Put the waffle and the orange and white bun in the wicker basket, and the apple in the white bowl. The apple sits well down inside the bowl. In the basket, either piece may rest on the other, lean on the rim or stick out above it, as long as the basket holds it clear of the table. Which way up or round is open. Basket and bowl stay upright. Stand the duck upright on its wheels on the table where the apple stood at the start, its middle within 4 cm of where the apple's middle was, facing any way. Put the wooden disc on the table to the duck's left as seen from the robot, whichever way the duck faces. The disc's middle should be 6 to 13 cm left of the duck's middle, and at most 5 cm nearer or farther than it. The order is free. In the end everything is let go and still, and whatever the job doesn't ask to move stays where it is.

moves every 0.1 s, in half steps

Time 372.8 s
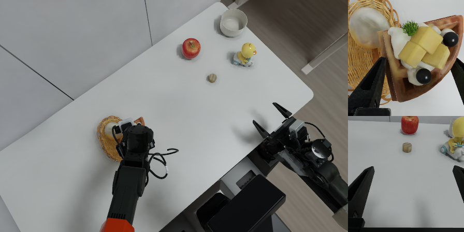C575 R580684302437504578577496563092 L466690282476579556592501538069

L449502477502486501490
L459508481502484501490
L463514482500482500490
L463518482500480500490
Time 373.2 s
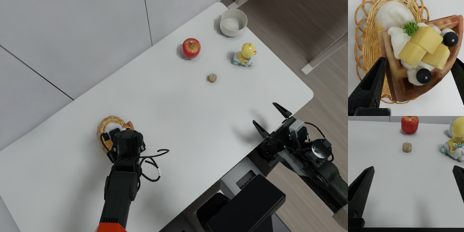C575 R580684302437504578577496563092 L458691279470579553587501548069

L472512489500486500490
L482512493500490500490
L487514494500490500490
L490518494500490500490
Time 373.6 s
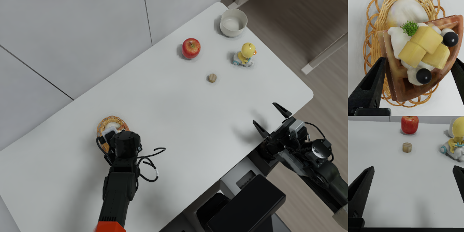C575 R580684302437504578577496563092 L455693277466579552584500555069

L490518497500490500490
L491518498500494500490
L494520498
L495520496
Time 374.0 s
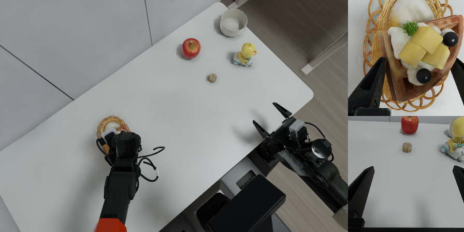C575 R580684302437504578577496563092 L455696277465578551582500557069

L495514496
L497510497497498500523
L497508497497498500523
L497506497497500500519
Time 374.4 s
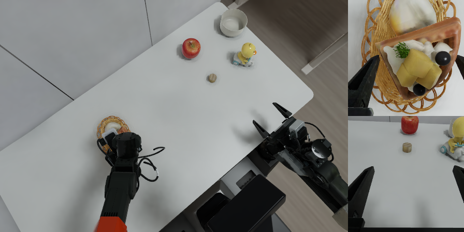C575 R580684302437504578577496563092 L454697277464579551582500557089

L497504497
L497504497
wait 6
R495492506494500495500 L500472500
R488484514486500488500 L500446500
